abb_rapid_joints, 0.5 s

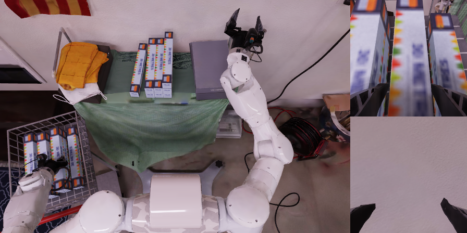R joints -30 -53 50 -89 66 9 -49, 690 -270 379, 95 -25 16, -20 -94 -29, 88. L joints 6 35 31 -106 -82 17 -1, 233 575 -59, 59 16 -79, 27 -96 1, 57. Camera 18 1 1024, 38 0 -93, 0 -100 0
T_ROB_R: MoveAbsJ [-30.4,-53.2,50.2,-89.0,66.2,8.7,-49.0], vmax, fine, tool0;
T_ROB_R: g_MoveTo 87.5;
T_ROB_L: MoveAbsJ [5.5,34.5,30.9,-105.6,-82.1,16.6,-1.3], vmax, fine, tool0;
T_ROB_L: g_MoveTo 57.4;

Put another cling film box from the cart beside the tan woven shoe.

T_ROB_L: MoveAbsJ [5.2,34.5,30.9,-105.6,-82.1,16.5,-0.7], vmax, fine, tool0;
T_ROB_L: g_MoveTo 53.3;
